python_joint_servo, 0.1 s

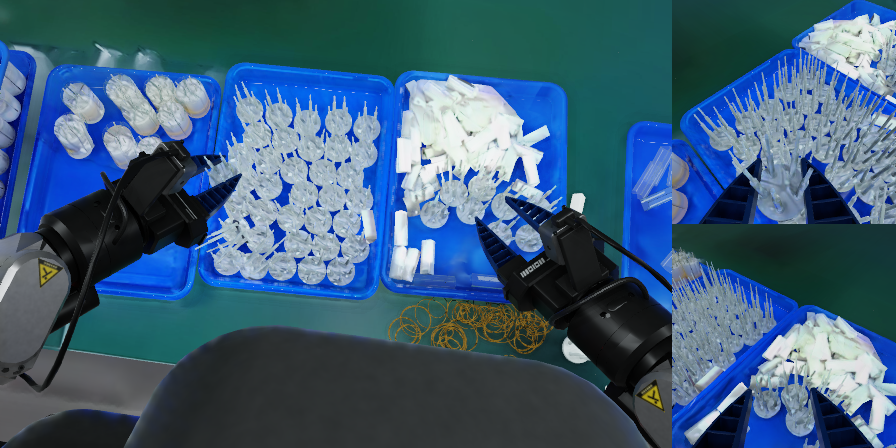R joints 12 -61 27 -118 103 -8 49, 336 -175 153, 66 58 -47, 66 -75 0, 41. L joints 15 32 -6 -114 -113 -39 -38, 354 164 131, 63 -57 -52, -67 -74 0, 28. Camera 128 -7 931, 22 3 -98, 13 -99 0
right.servo_j([0.213, -1.062, 0.463, -2.051, 1.796, -0.134, 0.859])
right.gripper.move(0.041)
left.servo_j([0.262, 0.562, -0.099, -1.993, -1.968, -0.677, -0.671])
left.gripper.move(0.028)

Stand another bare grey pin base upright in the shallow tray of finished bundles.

right.servo_j([0.341, -1.001, 0.327, -1.974, 1.405, -0.200, 0.414])
right.gripper.move(0.042)
left.servo_j([0.374, 0.626, 0.011, -1.975, -1.783, -0.626, -0.551])
left.gripper.move(0.013)
